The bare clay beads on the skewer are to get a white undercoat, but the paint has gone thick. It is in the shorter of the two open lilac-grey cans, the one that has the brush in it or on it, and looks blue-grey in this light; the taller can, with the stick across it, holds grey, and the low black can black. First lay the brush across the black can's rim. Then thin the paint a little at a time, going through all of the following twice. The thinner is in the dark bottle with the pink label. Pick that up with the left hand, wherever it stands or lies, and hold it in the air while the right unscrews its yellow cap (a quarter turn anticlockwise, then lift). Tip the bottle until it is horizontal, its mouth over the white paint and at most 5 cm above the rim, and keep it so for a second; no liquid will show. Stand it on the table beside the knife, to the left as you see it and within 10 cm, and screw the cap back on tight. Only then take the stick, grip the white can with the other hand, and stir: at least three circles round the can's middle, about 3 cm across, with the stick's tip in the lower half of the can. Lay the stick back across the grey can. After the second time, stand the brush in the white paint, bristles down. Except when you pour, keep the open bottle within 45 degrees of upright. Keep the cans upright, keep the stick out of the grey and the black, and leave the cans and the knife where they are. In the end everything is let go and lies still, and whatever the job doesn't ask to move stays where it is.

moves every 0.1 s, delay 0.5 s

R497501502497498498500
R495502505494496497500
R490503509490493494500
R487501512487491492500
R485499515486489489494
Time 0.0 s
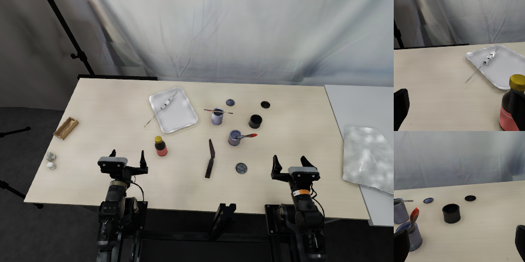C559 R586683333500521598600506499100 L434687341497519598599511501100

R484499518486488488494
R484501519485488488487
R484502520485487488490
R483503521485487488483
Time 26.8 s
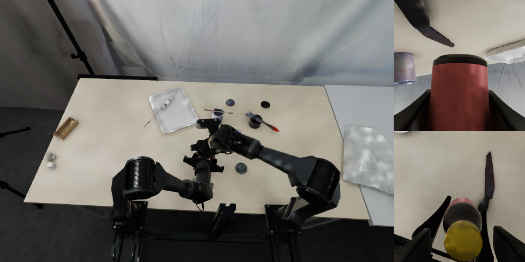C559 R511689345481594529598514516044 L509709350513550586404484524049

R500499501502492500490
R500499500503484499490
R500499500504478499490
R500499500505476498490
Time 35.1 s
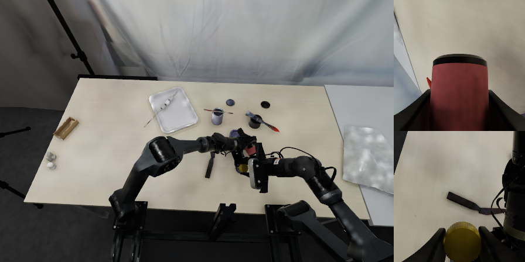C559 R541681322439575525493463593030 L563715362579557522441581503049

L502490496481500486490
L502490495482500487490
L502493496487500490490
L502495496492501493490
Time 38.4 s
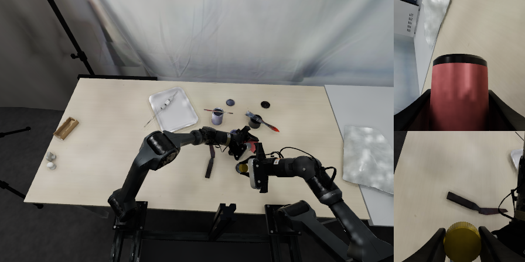C559 R541681322439575525493463593030 L564709361592538505465589470049

L501497506525501515490
L500494508526501514490
L499492508527501514490
L499491509527501513490
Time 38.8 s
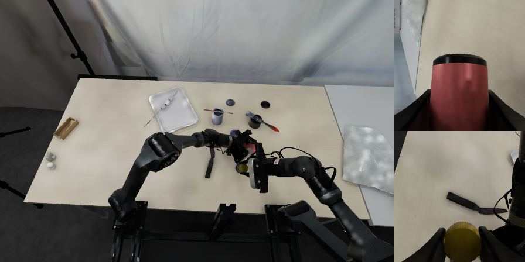C559 R541681322439575525493463593030 L563716361586551511451586484049

L499490510527501514490
L499489509527501513490
L499487509527501513490
L500485506525502512490
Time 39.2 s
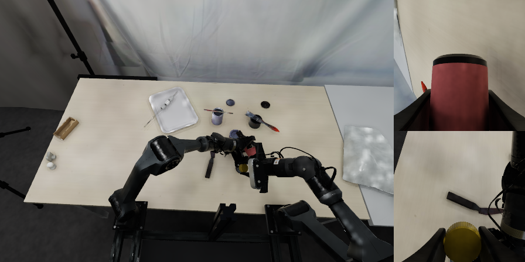C559 R541681322439575525493463593030 L562719362577560523438578504049

L500483505524502510490
L493478493519502508490
L486473482516501507490
L487475484512501505490
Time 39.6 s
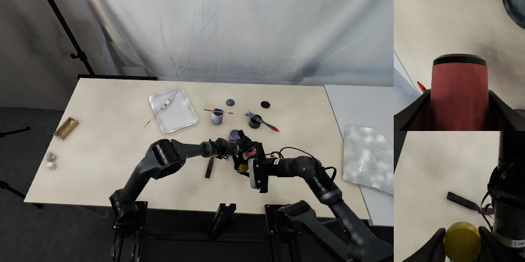C559 R541681322439575525493463593030 L562720363569564535428565522049

L482476483510500504490
L475476483510499504490
L476479487509499504490
L471482492510497505490
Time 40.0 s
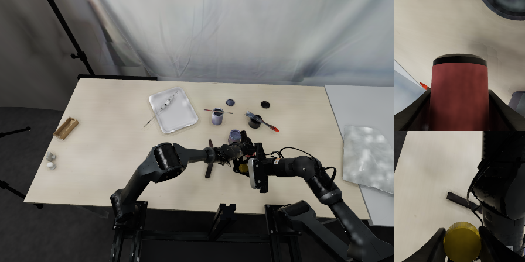C559 R541681322439575525493463593030 L559718360564564544423553535049

L465484497512494506490
L471486501511495506490
L469489509512492507490
L466490515513490508490
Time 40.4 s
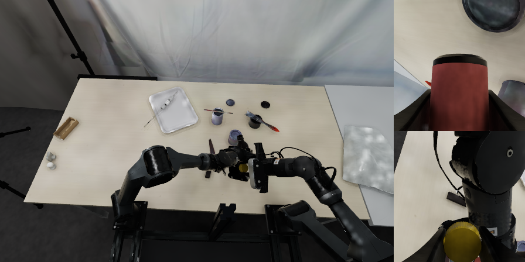C559 R541681322439575525493463593030 L553714353561564546421548538049

L458491514514488509490
L455491512515488510490
L456489507514489510490
L457487504513490509490
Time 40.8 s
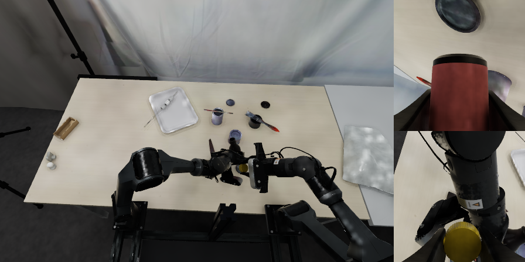C559 R541681322439575525493463593030 L543712351555565553417541537049

R494502505500499499490 L459487504513490508490
R488503509499498498490 L460487505513491508490
R483504513499498497490 L462489506513491508490
R481505516498499495490 L463490506512490508490
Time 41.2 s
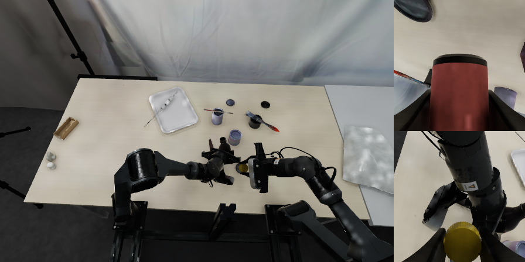C559 R541681322439575525493463593030 L530713354541564565409528530049

R479505517498499495490 L466493506511490508490
R478505518498499495490 L468495506511491508490
R476506519499498495490 L471499505510492508490
R476506520499498494490 L473503504509493508490
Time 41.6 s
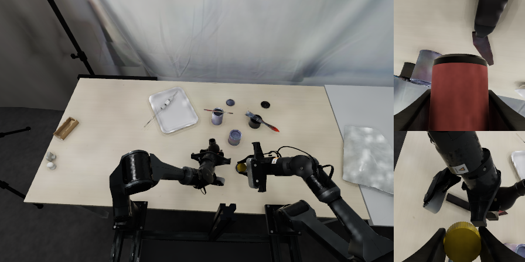C559 R538682323439576524491464593030 L518713354530561573405518524049

R474506520498498494490 L477507503508494508490
R474507521498498494490 L479510503508495508490
R472507522498497494490 L484510504508497506490
R471508522498497493490 L488510504507498505490
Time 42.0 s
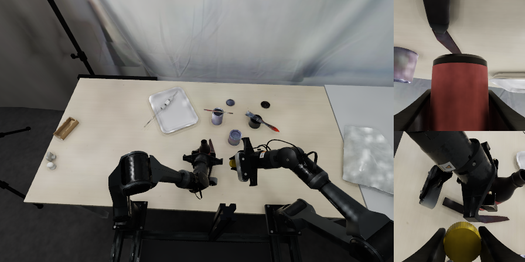C559 R531684328443580520487467593030 L508714355519558579402510516049

R469508523498497493490 L494508504507500504490
R468509523497497492490 L498507504507501504490
R469509521497497492490 L499505505507501504490
R473509518496497492490 L499503505507501503490
